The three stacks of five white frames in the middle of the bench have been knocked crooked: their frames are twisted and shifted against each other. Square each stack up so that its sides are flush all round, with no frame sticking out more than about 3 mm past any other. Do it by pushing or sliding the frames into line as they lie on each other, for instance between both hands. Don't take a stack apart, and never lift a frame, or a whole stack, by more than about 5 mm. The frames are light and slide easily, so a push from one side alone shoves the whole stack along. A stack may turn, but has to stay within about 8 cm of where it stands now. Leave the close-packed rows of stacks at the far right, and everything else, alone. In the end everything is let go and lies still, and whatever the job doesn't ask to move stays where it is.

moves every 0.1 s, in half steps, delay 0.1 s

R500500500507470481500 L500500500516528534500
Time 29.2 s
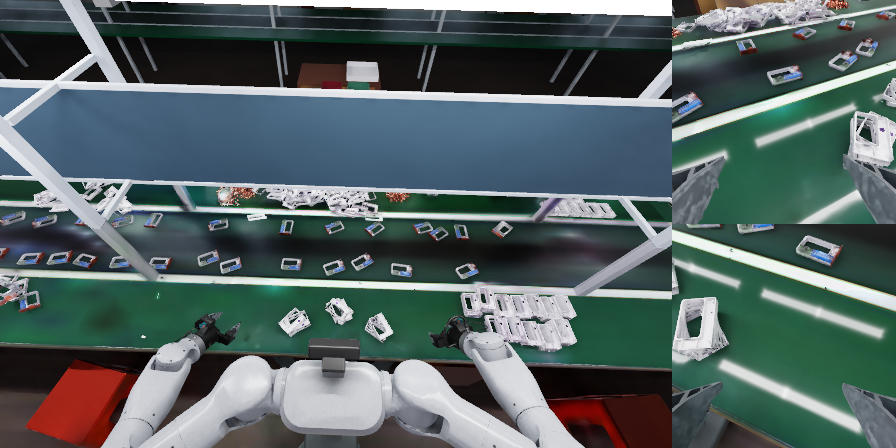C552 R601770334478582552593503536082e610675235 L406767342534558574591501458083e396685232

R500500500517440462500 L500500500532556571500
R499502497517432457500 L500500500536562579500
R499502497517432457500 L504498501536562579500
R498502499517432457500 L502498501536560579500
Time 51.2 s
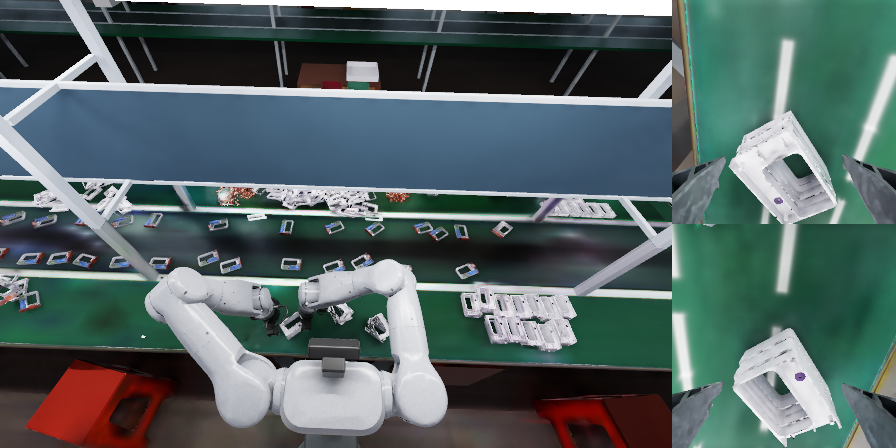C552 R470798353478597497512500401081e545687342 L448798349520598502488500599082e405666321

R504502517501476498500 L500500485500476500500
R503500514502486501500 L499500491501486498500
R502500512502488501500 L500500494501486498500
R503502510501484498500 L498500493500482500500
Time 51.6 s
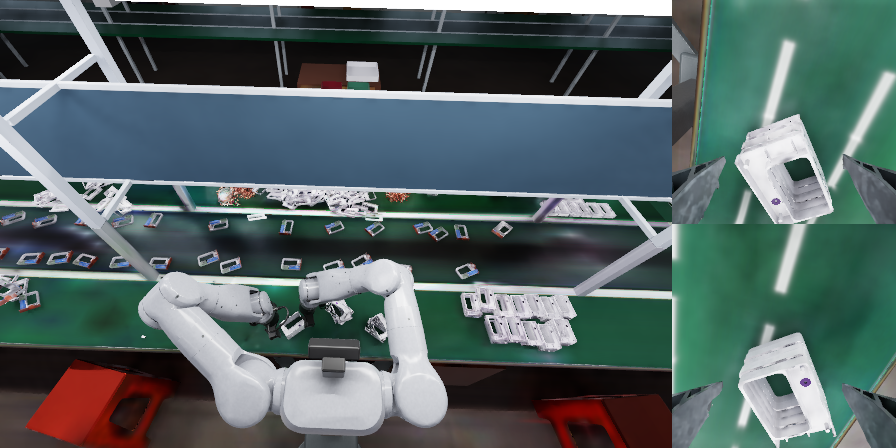C552 R471798355478597494527500404081e542685342 L447798346519598505473500596082e402667318

R504502512501482498500 L499500491500484500500
R502500512500484500500 L498500493500486500500
R502500512501488498500 L498500493500486500500
R501500509503488499500 L500500496500488500500
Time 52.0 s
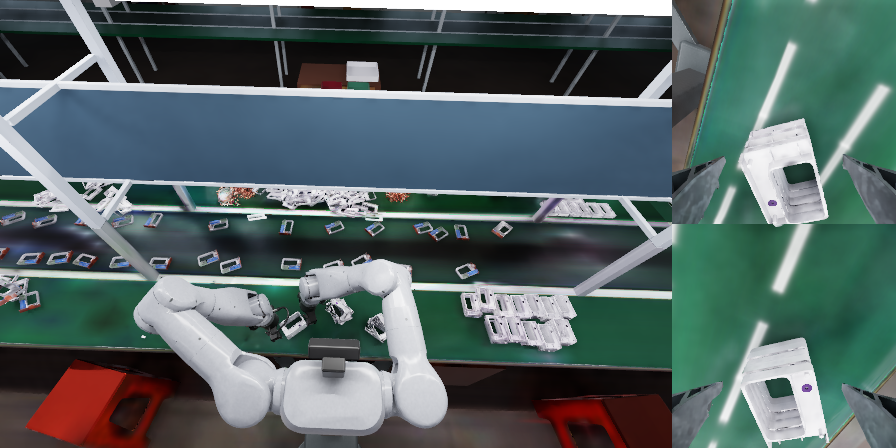C552 R471798357479597491538499407081e541685342 L447798345519598507462500593082e400669315

R500500506502488501500 L500500494500488500500
R503502508500488500500 L500500496500488500500
R503502510501490498500 L500500496500490500500
R501502509501490498500 L500500496500490500500
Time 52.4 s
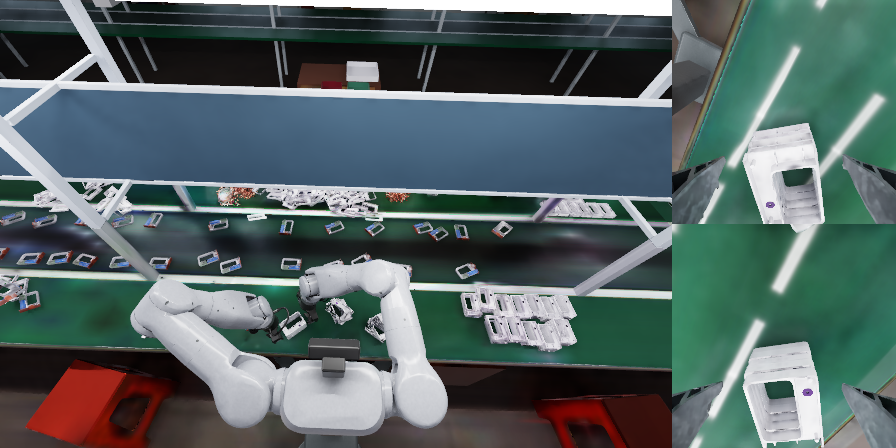C552 R472798358480597489546500411081e539684341 L447798343518598509454500589082e398670314

R500500506500488500500 L500500496500488500500
R501500509500488500500 L500500496502488501500
R503502508501488498500 L501500496502490501500
R503502508503490499500 L502500494500490500500
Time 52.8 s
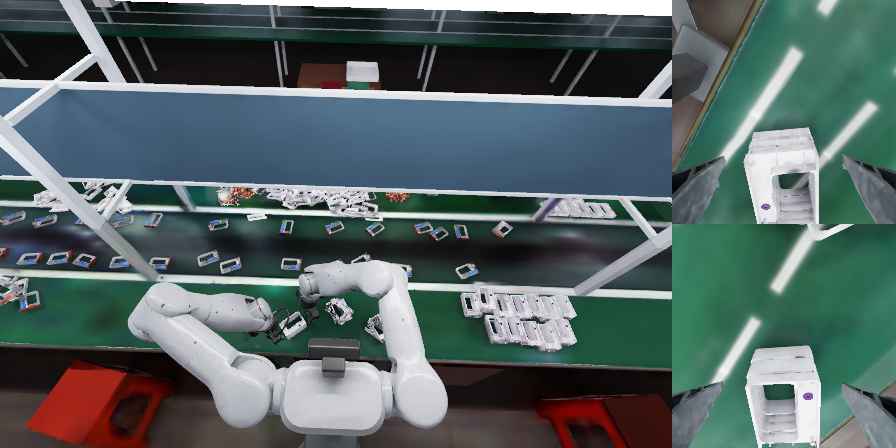C552 R472798359481597488553499415081e538684341 L447798342516598511447500585082e396671312

R502502507502490501500 L500500494501488498500
R502500507500490500500 L500500494501490498500
R500500504
Re506508502
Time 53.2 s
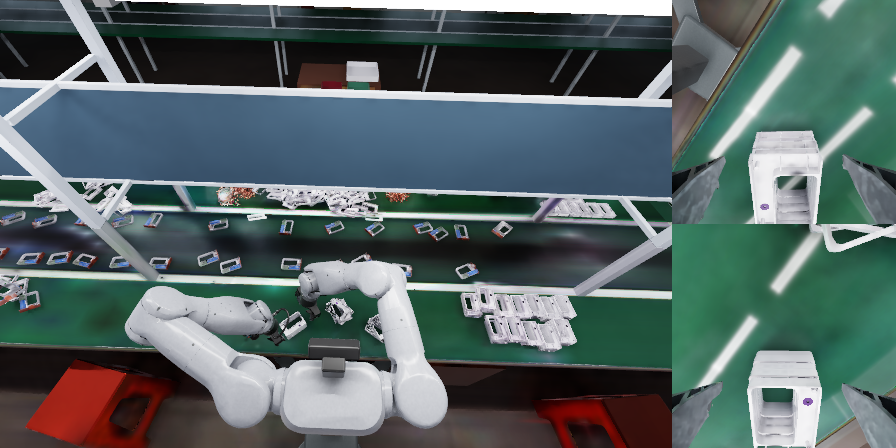C552 R472798360482597487559500419081e537685341 L447798341516598512441500581082e395672310

Re506508502
hold
hold
hold
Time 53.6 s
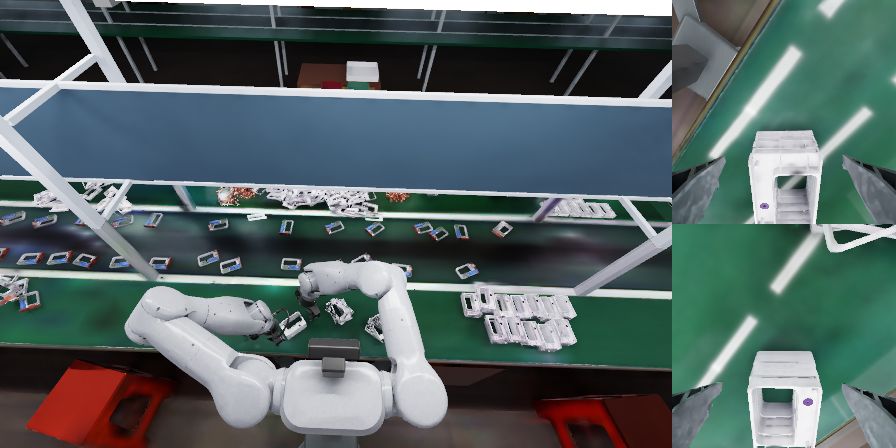C552 R472798360482597487559500419081e537685341 L447798341516598512441500581082e395672310

hold
hold
hold
hold
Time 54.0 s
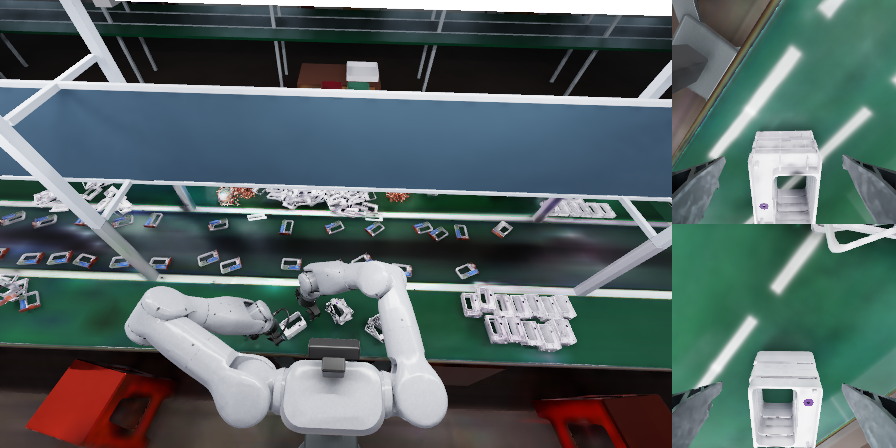C552 R472799360482597487559500419081e537686341 L447798341516598512441500581082e395672311

hold
R500512500500500500460 L499512502497500501460
R500524500500500500460 L499524502497500501460
R499530497500500500471 L499530502499500502460
R500532496500500500490 L500532500499500504460
